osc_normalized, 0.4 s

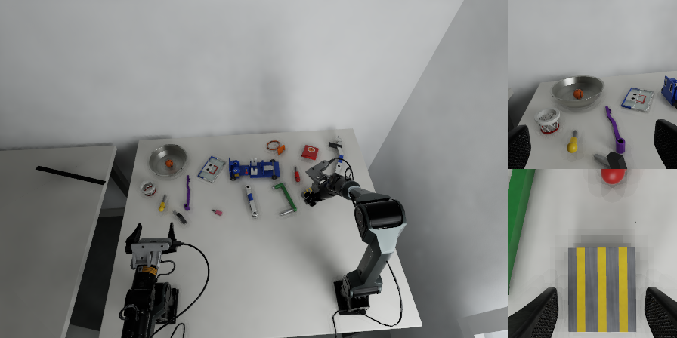R 355 -239 35, 29 19 -94, 52 -85 -1, 67. L 183 307 186, 99 1 -15, 0 -100 -5, 94. Camera -187 15 1029, 57 -2 -82, -4 -100 -1

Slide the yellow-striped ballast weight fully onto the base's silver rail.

[-0.004, 0.001, -0.001, 0.000, 0.000, 0.000, -0.40, 0.000, 0.000, 0.000, 0.000, 0.000, 0.000, -1.00]
